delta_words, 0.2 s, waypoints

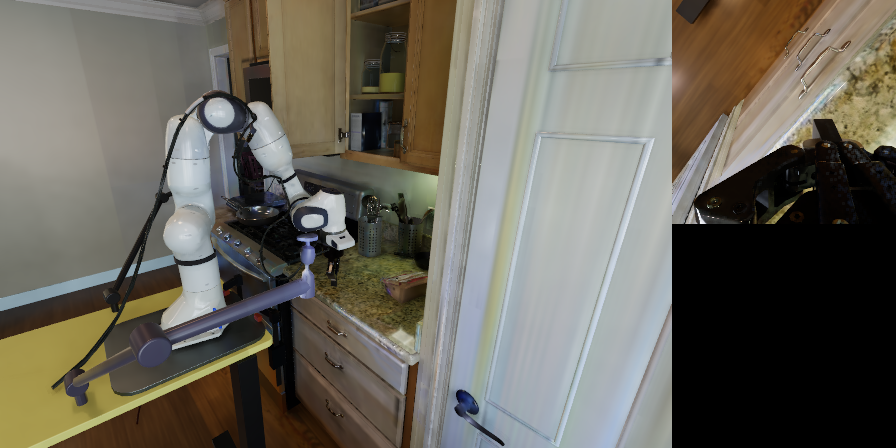R -7 608 1066, 2 100 5, 20 -5 98, 1. Camera 725, 0 34 94, 100 0 0

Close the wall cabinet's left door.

R left 37 up 65 away 37 tipnear 2 ccw 10 close 1
